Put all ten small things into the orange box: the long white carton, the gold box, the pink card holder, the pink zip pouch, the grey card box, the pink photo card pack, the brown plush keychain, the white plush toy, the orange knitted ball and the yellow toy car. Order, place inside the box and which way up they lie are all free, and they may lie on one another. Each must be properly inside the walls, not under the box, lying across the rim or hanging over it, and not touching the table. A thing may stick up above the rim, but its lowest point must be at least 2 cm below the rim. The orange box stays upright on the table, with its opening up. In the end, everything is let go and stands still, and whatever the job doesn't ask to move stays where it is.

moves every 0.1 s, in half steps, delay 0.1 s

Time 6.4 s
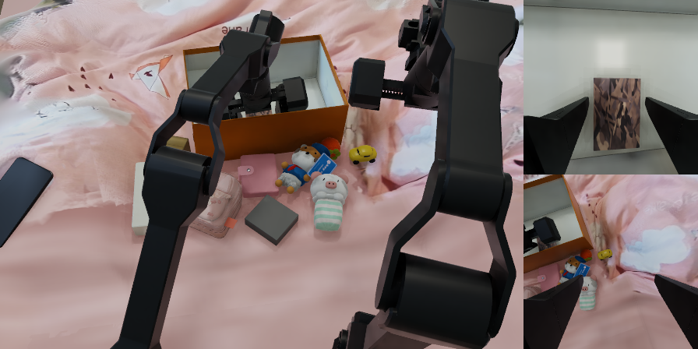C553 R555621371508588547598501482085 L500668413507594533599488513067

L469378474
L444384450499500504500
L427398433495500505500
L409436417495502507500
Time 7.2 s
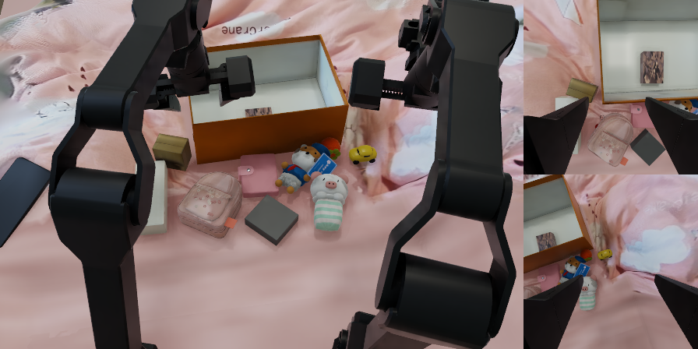C553 R555621371508588547598501482085 L472640388501595531599495512067

L398550409499502508500
L421568430
L442574452499500504500
L468566471
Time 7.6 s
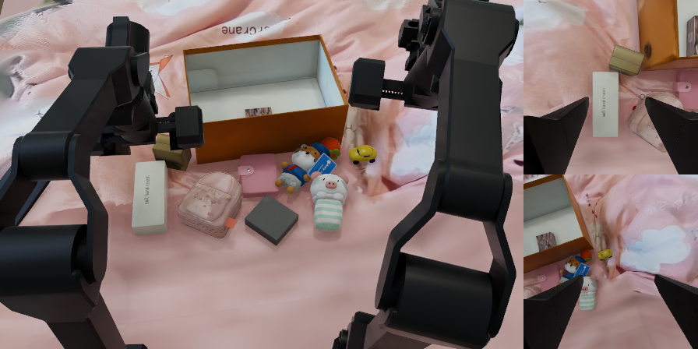C553 R555621371508588547598501482085 L453652371496595531599500511067

L480556483
L491530493
L496508497
hold
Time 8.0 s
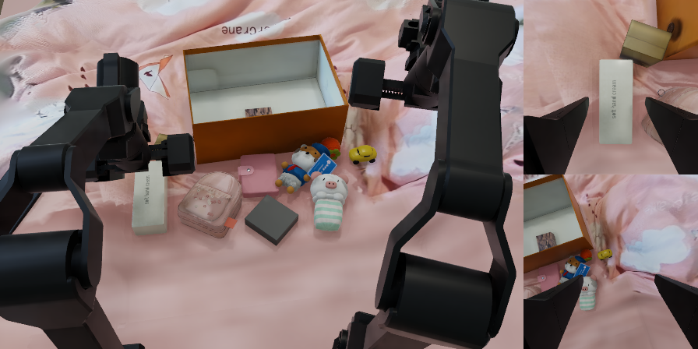C553 R555621371508588547598501482086 L450659369496595531599501511067

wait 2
L501536504
L501578504498502498500
L502584502
L500564502
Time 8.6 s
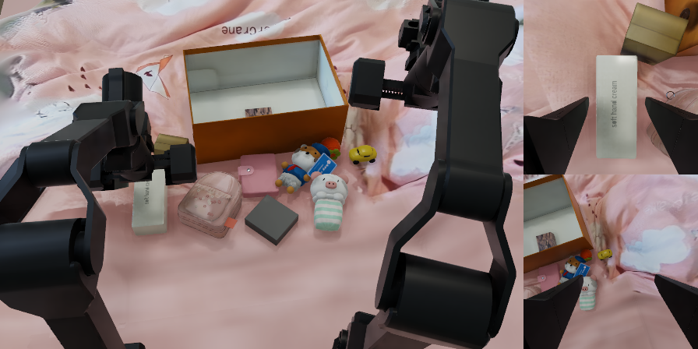C553 R555621371508588547598501482086 L450670369497595530600500510067

L500532502502500500463
L500512500500500500463
L500500500500500502478
L500500502500500500483
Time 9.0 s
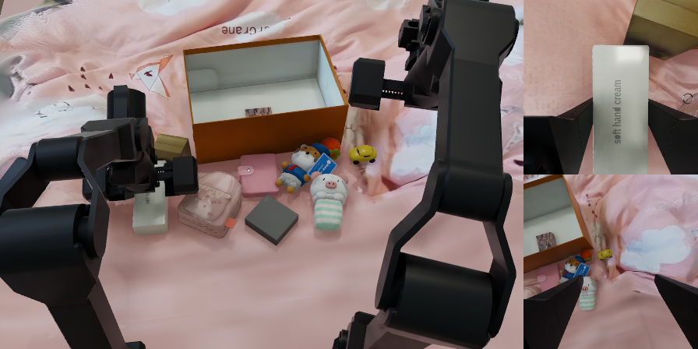C553 R555621371508588547598501482086 L450674369497595530600500510048

L500502500500500500483
L500500500500500500483
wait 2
L500466500
L502432500
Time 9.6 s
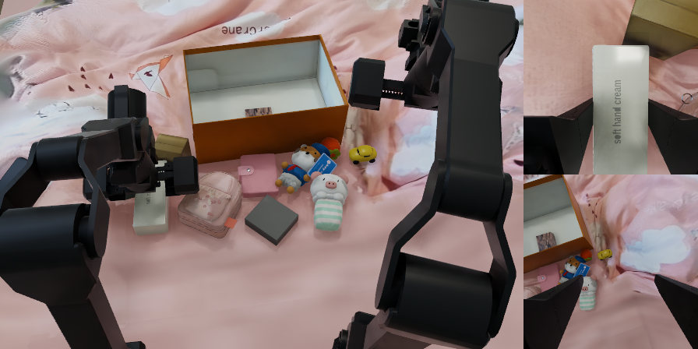C553 R555621371508588547598501482086 L450673370497595531600500510048

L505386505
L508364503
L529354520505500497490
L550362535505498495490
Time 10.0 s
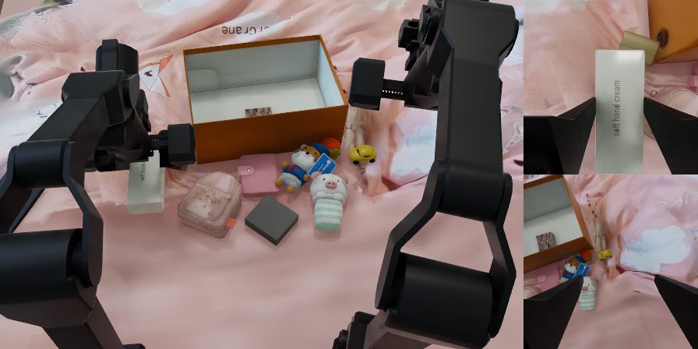C553 R555621371508588547598501482086 L453648371498595531600500509031

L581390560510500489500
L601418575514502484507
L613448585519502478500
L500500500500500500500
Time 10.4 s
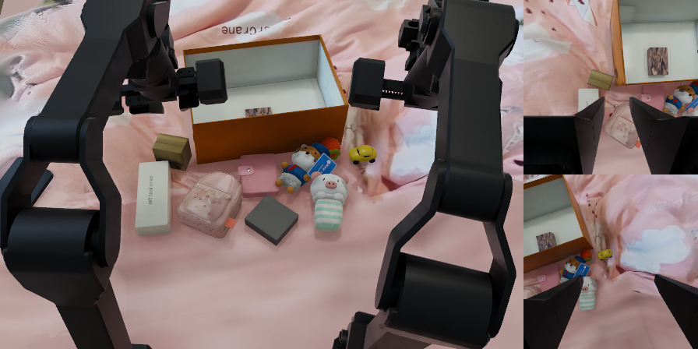C553 R555621371508588547598501482086 L471630385507592540599489508029

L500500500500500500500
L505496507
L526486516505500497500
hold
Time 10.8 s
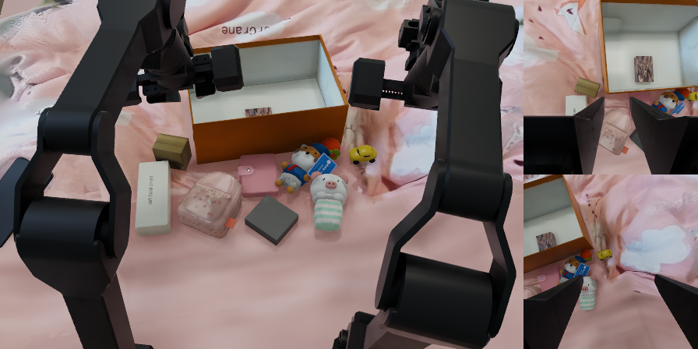C553 R555621371508588547598501482086 L472630386508591540599488508029

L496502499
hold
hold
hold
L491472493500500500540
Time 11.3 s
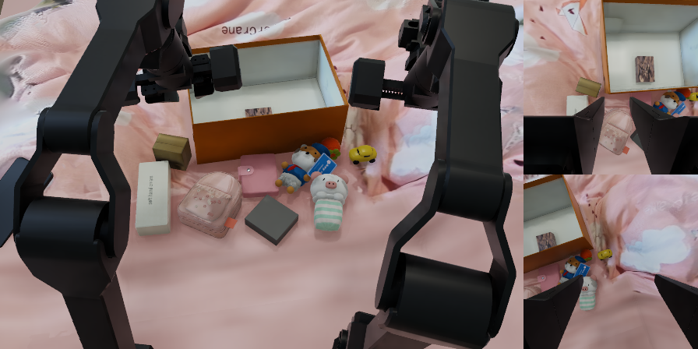C553 R555621371508588547598501482086 L471630385507591540599489509029

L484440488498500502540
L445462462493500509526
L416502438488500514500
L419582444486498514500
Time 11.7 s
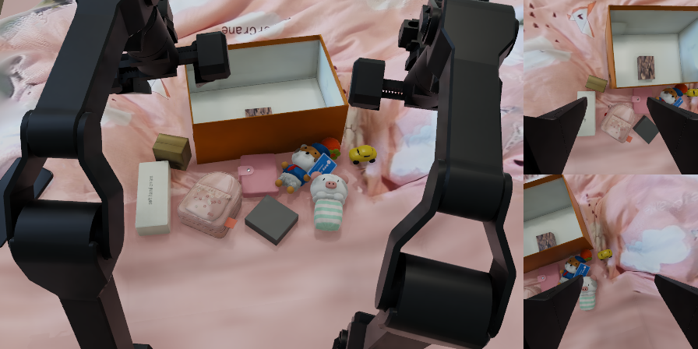C553 R555621371508588547598501482086 L462624379502593535599494509070

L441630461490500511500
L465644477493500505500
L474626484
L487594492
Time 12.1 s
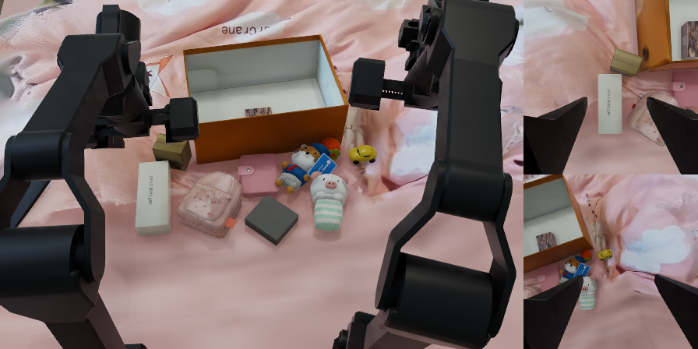C553 R555621371508588547598501482086 L453649372497595531599499510070

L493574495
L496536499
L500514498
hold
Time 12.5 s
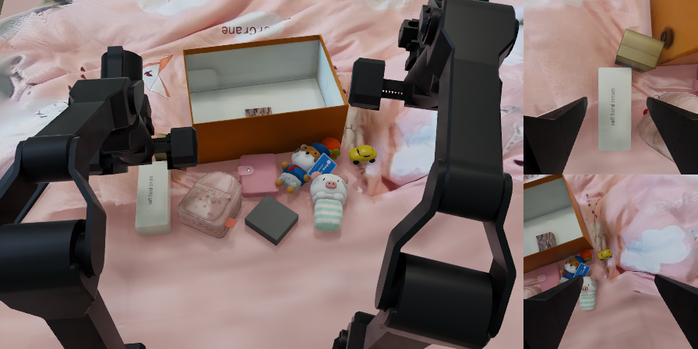C553 R555621371508588547598501482086 L452659372497595531599500510070

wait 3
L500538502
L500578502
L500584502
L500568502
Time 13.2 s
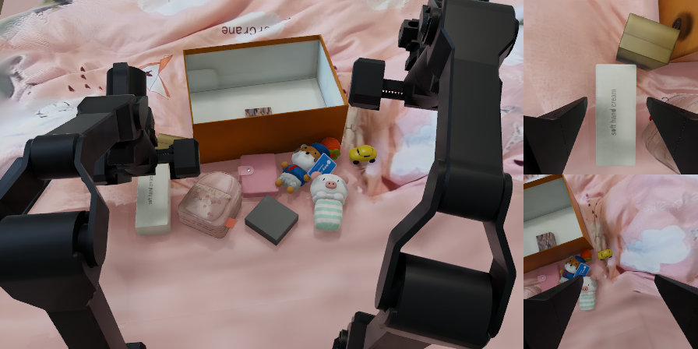C553 R555621371508588547598501482086 L452670372497595531599500510070

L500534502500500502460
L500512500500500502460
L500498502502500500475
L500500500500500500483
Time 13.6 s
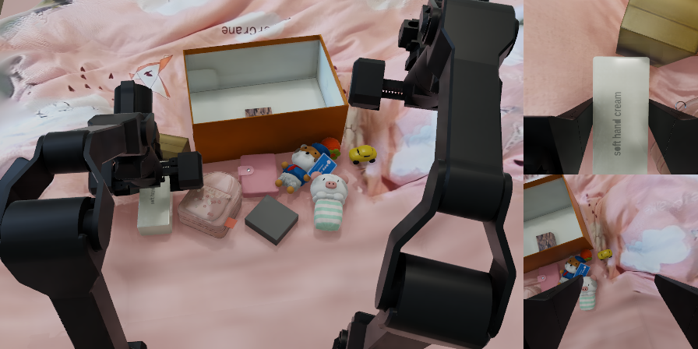C553 R555621371508588547598501482086 L452675372497595531600500510048

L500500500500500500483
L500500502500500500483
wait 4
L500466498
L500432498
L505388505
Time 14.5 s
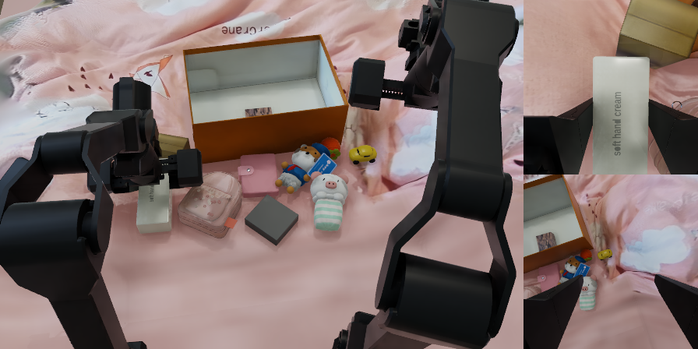C553 R555621371508588547598501482086 L452668372497595531600500510048

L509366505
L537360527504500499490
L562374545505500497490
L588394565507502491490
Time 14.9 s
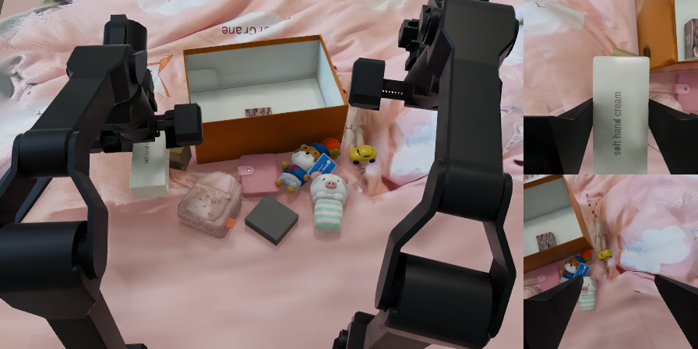C553 R555621371508588547598501482086 L457645376498595532600499509048

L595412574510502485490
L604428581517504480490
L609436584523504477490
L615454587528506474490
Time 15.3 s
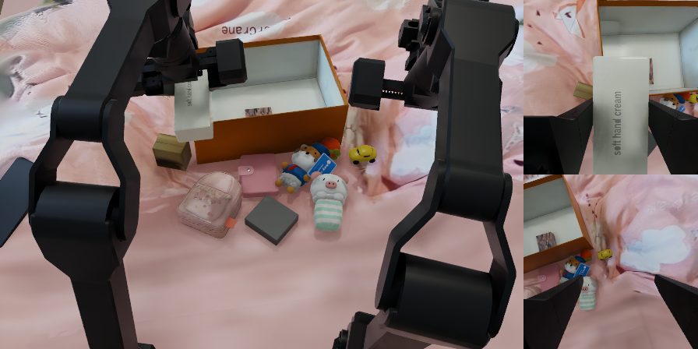C553 R555621371508588547598501482086 L479627393510590542599486506048

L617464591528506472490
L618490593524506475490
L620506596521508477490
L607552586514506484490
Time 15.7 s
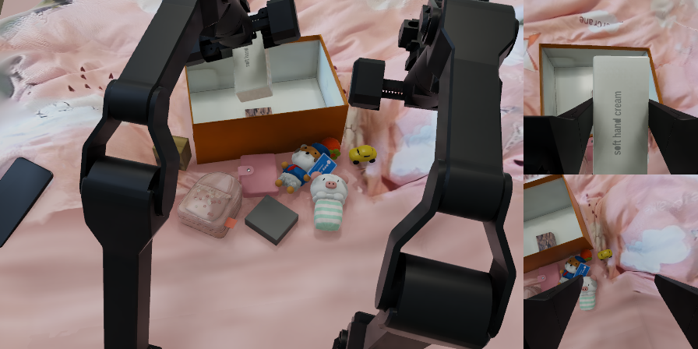C553 R555621371508588547598501482086 L499624410525580555596471500048

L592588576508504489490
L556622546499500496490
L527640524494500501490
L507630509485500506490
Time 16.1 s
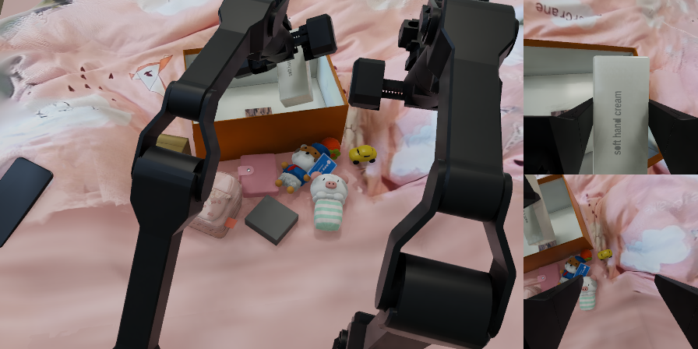C553 R555621371508588547598501482086 L515644421531576557593464496048

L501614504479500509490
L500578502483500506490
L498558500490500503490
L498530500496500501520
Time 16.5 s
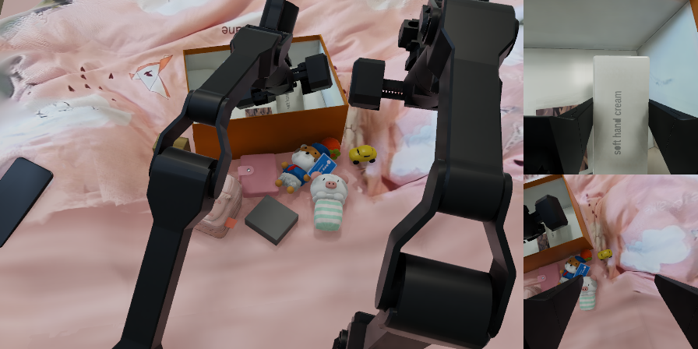C553 R555621371508588547598501482086 L515665422527584547595469501048

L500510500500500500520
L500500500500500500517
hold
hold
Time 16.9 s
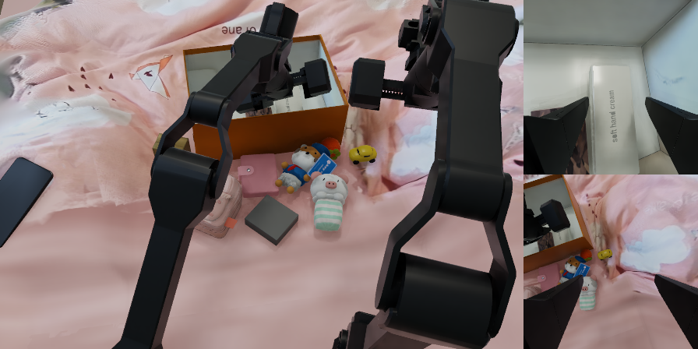C553 R555621371508588547598501482086 L515667422527584547595469501067

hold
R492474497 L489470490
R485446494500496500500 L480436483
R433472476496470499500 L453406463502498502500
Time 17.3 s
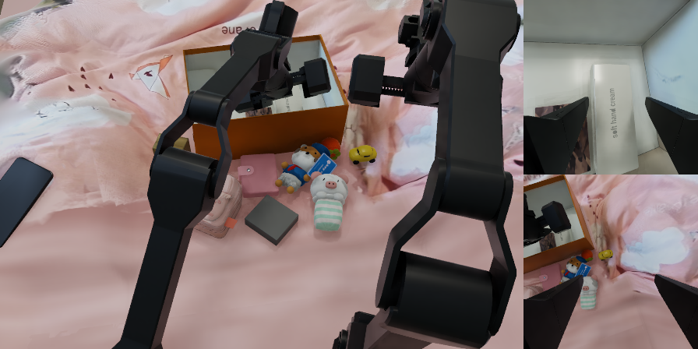C553 R553615370507588547599501484086 L513662420527585546595469501067

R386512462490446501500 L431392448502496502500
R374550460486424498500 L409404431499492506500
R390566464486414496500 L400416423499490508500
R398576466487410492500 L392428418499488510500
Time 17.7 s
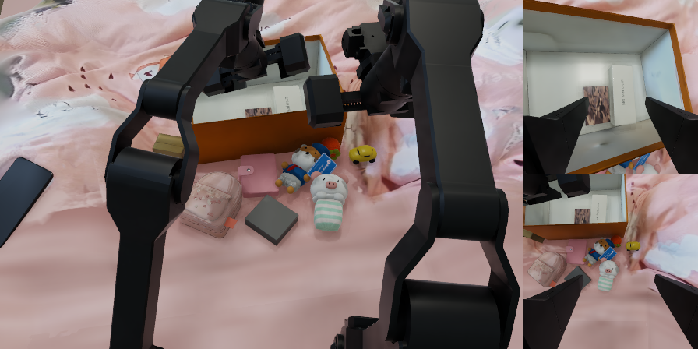C553 R532622363487591538596501530086 L497641408522585548596472505067

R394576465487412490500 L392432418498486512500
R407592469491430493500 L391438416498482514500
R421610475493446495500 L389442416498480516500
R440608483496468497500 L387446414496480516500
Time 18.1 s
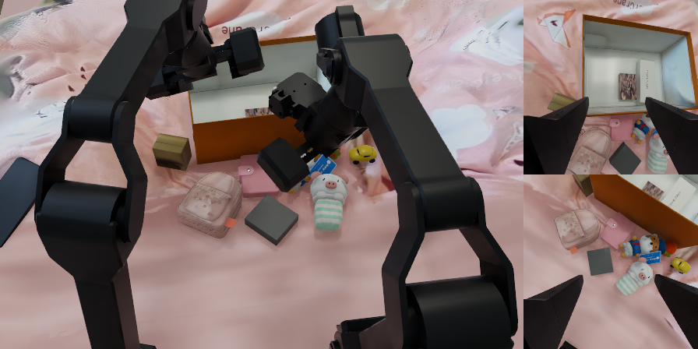C553 R513640357476594522569501572086 L475628392509587549597481517067

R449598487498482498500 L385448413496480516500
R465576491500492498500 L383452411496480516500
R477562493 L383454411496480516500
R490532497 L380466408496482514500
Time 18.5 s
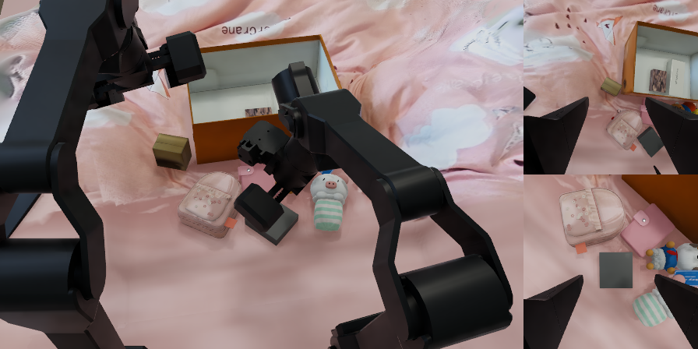C553 R506655355475595520562500578086 L455619376495588547595490529067

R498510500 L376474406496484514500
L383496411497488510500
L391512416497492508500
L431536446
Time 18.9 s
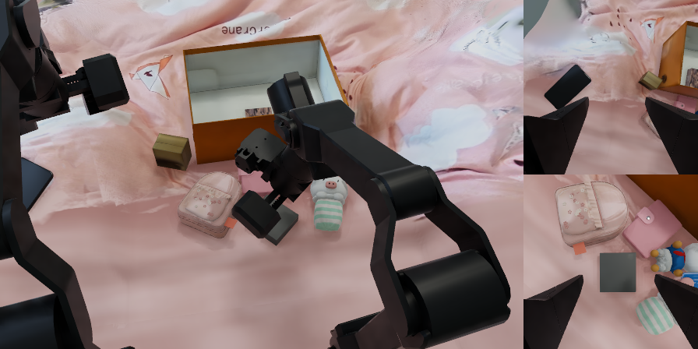C553 R505658355475595520562500578086 L428616356482589543592500539067

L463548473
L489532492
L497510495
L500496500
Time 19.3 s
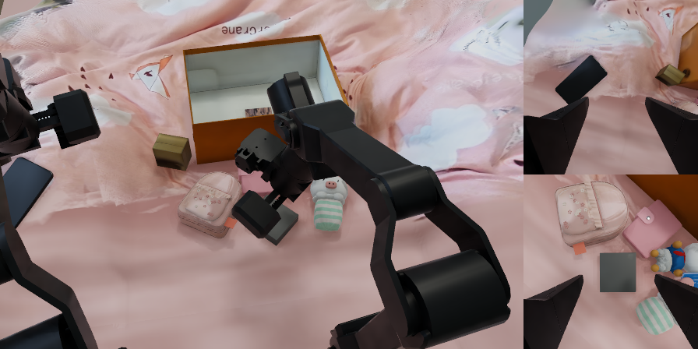C553 R505658355475595520562500578086 L423622353482588543592500539067

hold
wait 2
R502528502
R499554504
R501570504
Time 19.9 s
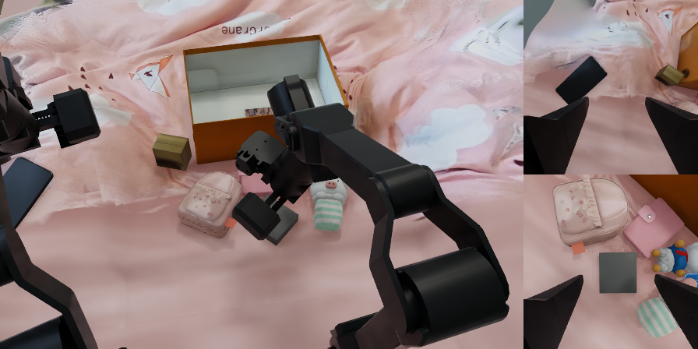C553 R505663355475595520562500578086 L423622353482588543592500539067

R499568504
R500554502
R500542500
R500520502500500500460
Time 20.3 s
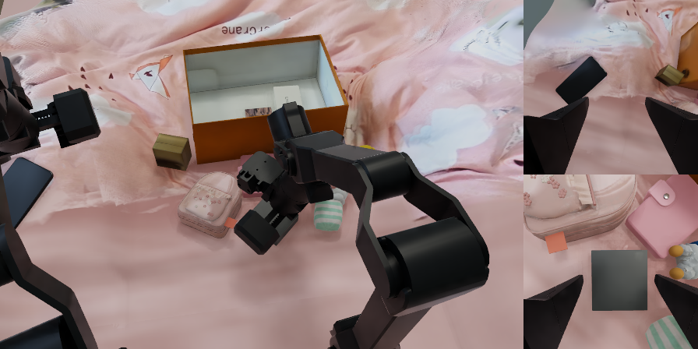C553 R505674356475595520562500578086 L423622353482588543592500539067

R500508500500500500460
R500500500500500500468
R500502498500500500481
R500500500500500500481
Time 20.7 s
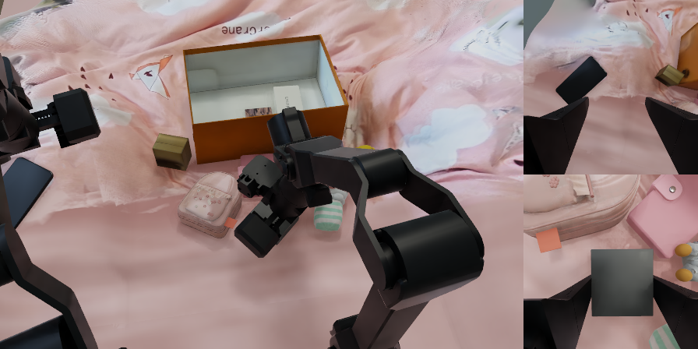C553 R505675356475595520562500578059 L423622353482588543592500539067

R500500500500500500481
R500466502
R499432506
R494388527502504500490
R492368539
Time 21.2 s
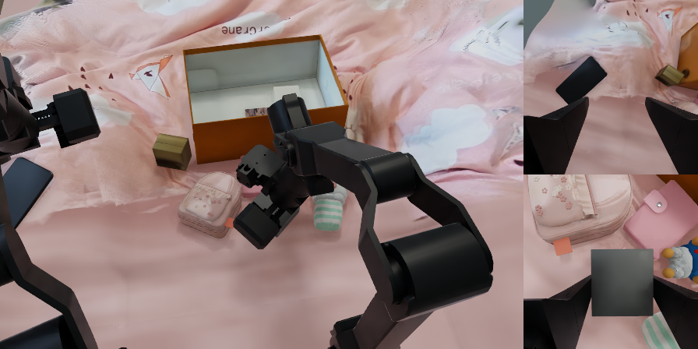C553 R505666357476595519562500578059 L423622353482588543592500539067

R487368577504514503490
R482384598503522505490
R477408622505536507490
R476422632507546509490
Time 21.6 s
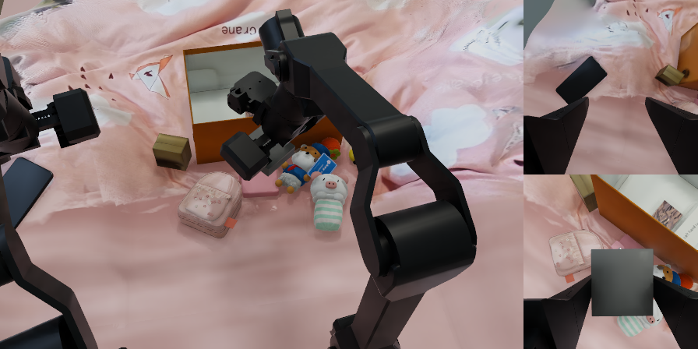C553 R501640376476594525573500569059 L423622353482588543592500539067

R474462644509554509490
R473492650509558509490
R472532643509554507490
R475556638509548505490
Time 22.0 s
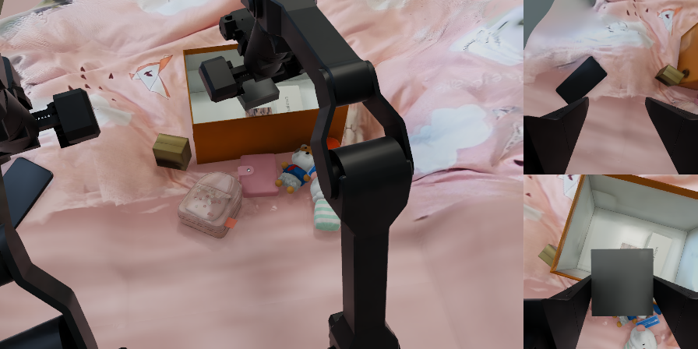C553 R496637402483592536592501540059 L423622353482588543592500539067

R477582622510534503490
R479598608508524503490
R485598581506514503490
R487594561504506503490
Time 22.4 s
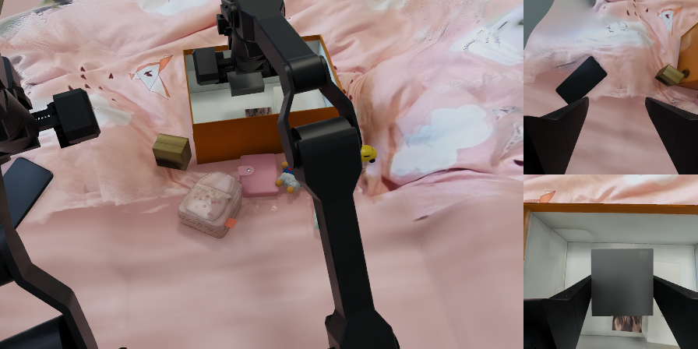C553 R492658426491589544598502518059 L423622353482588543592500539067

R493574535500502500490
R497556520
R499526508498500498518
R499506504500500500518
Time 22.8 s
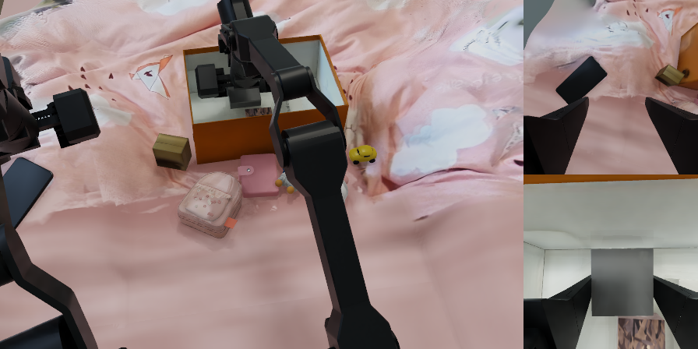C553 R491671431491590544599502516060 L423622352482588543592500539067

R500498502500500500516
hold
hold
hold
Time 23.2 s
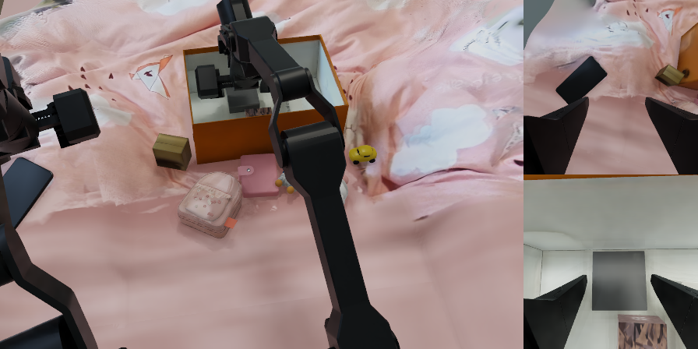C553 R491670431492590544599501516076 L423622352482588543592500539067

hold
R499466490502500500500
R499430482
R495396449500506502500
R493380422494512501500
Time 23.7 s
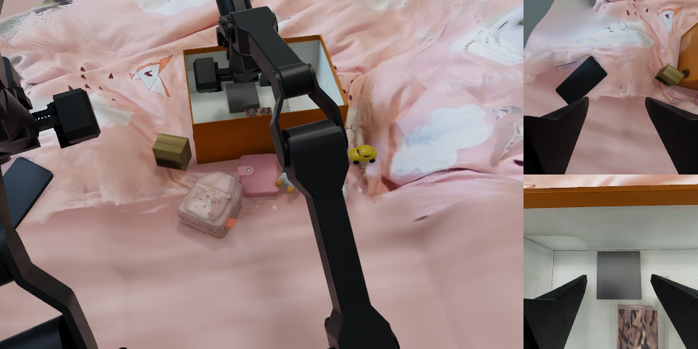C553 R491659427492589544599501516076 L423622352482588543592500539067

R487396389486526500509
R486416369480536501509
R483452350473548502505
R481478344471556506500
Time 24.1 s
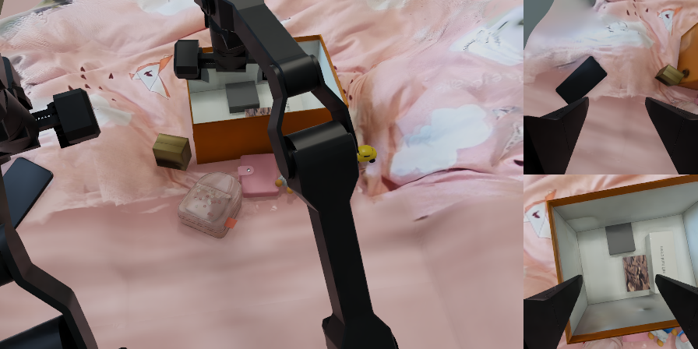C553 R488641406499593536600502497086 L423622352482588543592500539067

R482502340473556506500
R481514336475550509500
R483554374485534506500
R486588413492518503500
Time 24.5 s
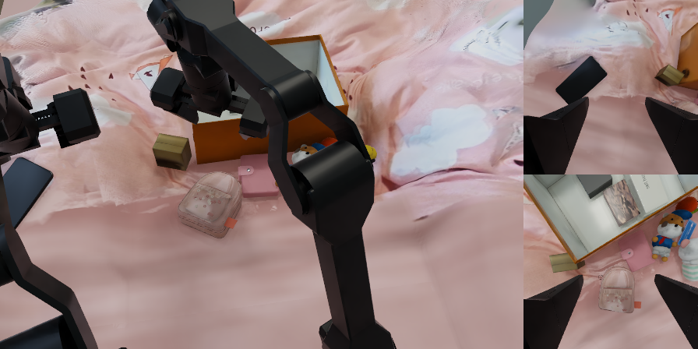C553 R483642371506598517591502458086 L423622352482588543592500539067

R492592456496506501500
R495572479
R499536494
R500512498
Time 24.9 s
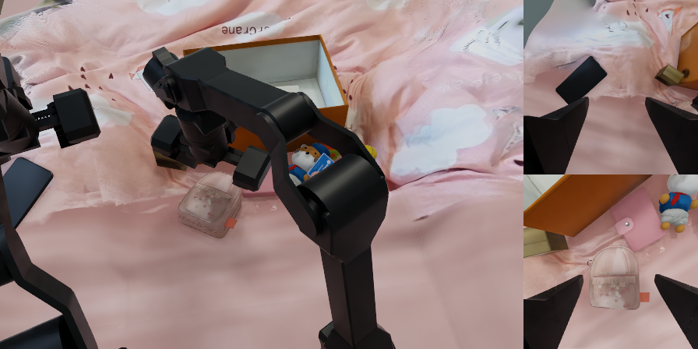C553 R482658365506599516590502456086 L423622352482588543592500539067

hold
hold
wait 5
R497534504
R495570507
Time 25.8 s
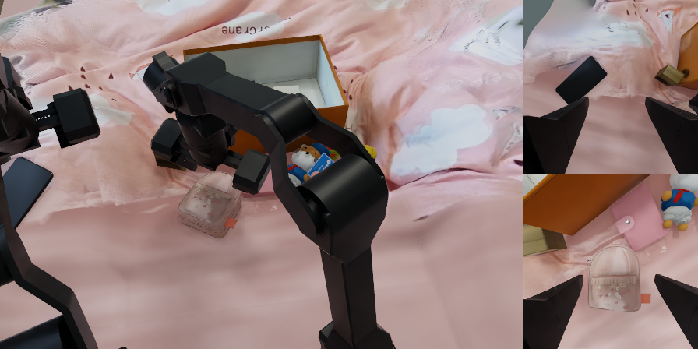C553 R482659365506599516590502456086 L423622352482588543592500539067

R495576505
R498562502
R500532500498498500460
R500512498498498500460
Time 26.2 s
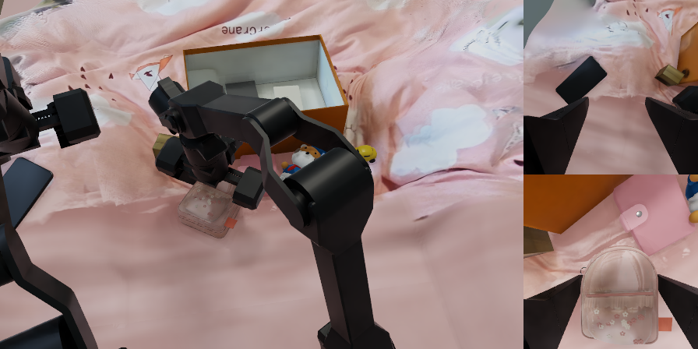C553 R482670366506599516590502456078 L423622352482588543592500539067

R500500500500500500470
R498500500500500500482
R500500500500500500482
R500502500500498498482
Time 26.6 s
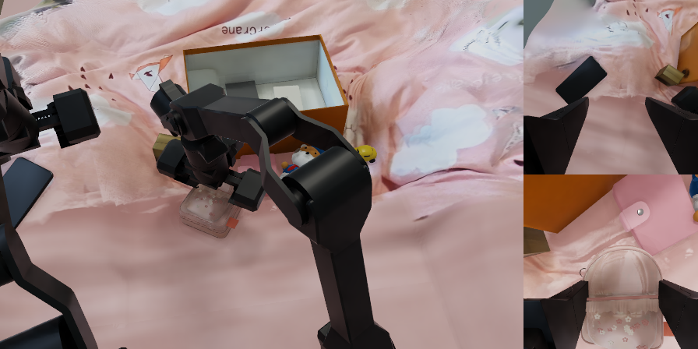C553 R482671366506599515590502457060 L423622352482588543592500539067

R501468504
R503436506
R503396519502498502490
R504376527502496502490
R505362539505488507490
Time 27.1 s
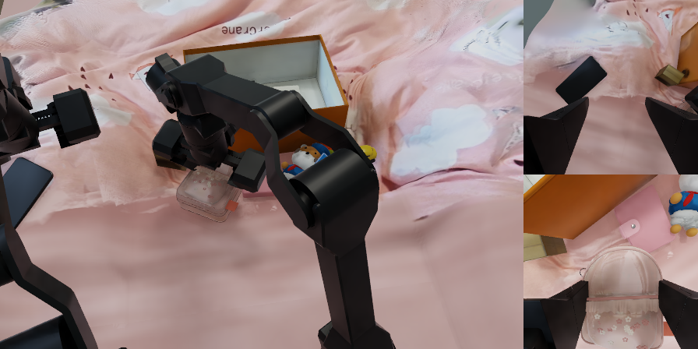C553 R482653370505599516591502458060 L423622352482588543592500539067

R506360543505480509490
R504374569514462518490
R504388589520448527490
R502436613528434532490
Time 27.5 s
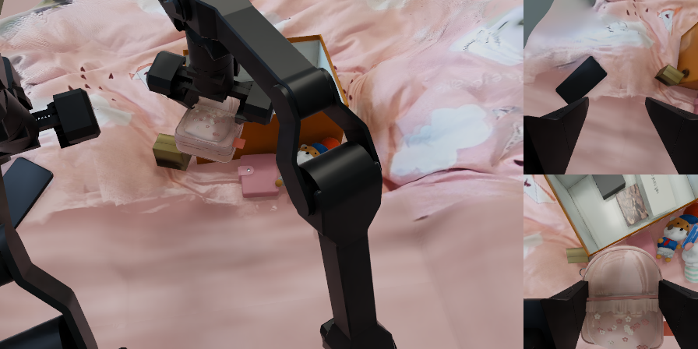C553 R483628384488596524597517481060 L423622352482588543592500539067

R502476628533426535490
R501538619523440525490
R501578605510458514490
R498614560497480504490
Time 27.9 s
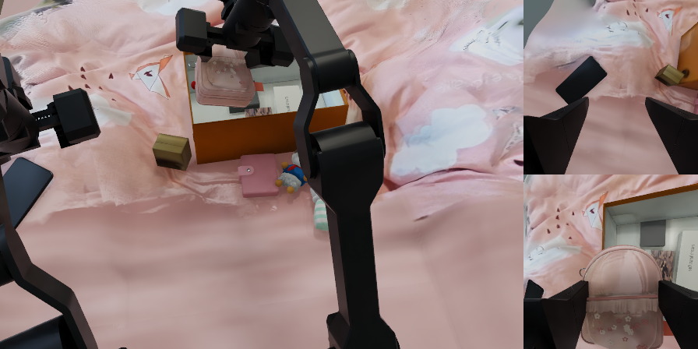C553 R484633408459587526591535523060 L423622352482588543592500539067

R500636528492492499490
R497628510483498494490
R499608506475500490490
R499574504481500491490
